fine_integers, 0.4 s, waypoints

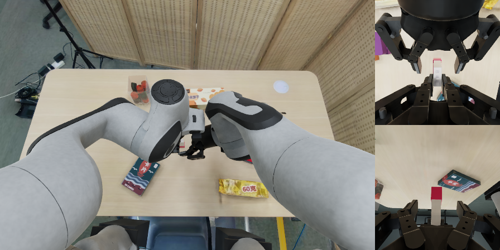R 372 26 153, -9 76 -64, -99 -11 0, 65. L 372 45 187, -1 -1 -100, -99 -11 1, 13. Camera 161 -7 872, 37 2 -93, 9 -100 1
37206,2617,15340,-18064,16201,8492,6533,37163,4535,18722,23349,-20852,-19,1347

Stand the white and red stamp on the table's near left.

37272,2633,15193,-18075,16205,8488,6500,37147,5053,18899,23421,-21005,-34,42
